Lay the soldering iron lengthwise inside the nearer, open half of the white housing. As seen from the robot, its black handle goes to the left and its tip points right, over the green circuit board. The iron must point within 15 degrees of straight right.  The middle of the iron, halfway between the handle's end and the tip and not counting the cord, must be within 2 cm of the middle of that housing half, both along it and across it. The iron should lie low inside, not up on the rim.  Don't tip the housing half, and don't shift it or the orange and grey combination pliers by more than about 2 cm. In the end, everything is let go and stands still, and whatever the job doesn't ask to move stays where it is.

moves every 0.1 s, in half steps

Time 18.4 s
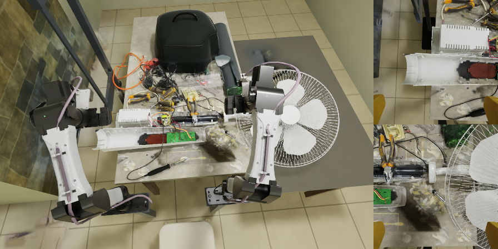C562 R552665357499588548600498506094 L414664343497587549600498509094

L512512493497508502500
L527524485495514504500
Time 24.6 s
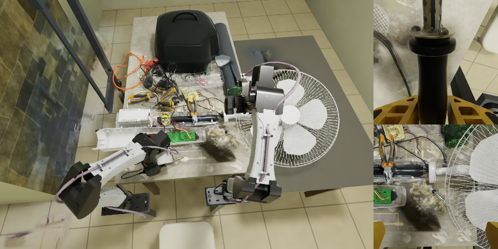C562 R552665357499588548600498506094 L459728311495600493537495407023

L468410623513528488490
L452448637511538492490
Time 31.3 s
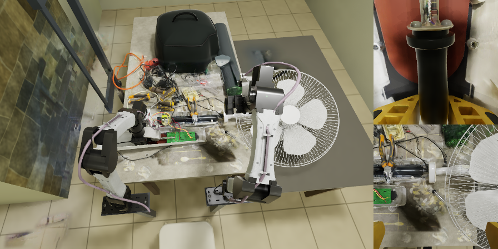C562 R552665357499588548600498506094 L442737351500600497505497400023

L501498504502506499505
hold
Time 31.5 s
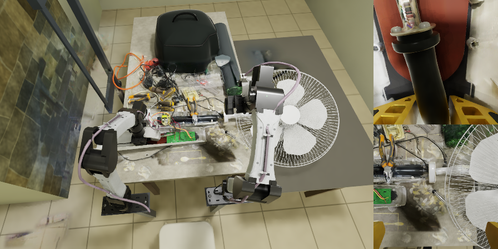C562 R552665357499588548600498506094 L442737351500600497503497400027

hold
hold
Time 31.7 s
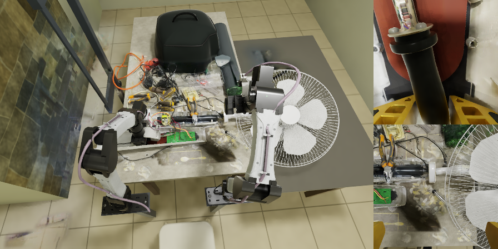C562 R552665357499588548600498506094 L442737351500600497502497400027

hold
hold
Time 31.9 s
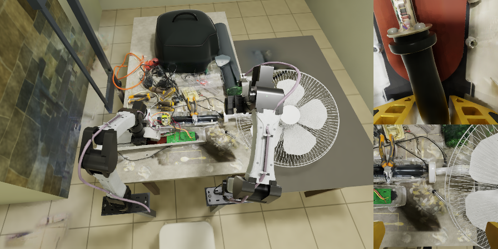C562 R552665357499588548600498506094 L442737351500600497502497400027

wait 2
L502496503
L502494506
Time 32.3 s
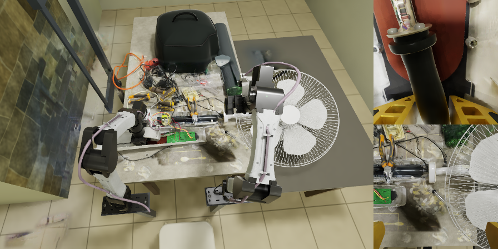C562 R552665357499588548600498506094 L442737351500600497501497400027

L503490508
L503484510
